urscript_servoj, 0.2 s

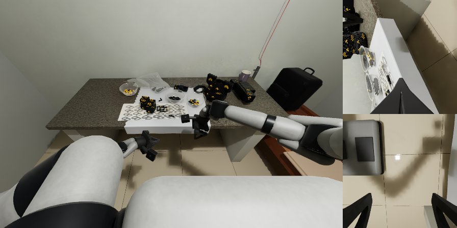R joints -35 37 -56 -105 -14 47 -64, 469 -69 120, -6 24 -97, 100 -1 -7, 74. L joints 13 65 -15 -118 -52 -30 -9, 422 139 114, 46 -72 -52, -39 36 -84, 0. Torso joints 700. Base. Camera 66 61 676, 70 1 -71, 0 -100 -1
servoj([-0.6155, 0.6499, -0.9726, -1.8276, -0.2384, 0.8177, -1.1230]) # right
rq_move(46) # right
servoj([0.2281, 1.1378, -0.2613, -2.0528, -0.9161, -0.5245, -0.1502]) # left
rq_move(255) # left
set_torso([0.700])
set_base([0.000, 0.000, 0.0000])

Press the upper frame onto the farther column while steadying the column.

set_base([0.008, 0.005, 0.0009])
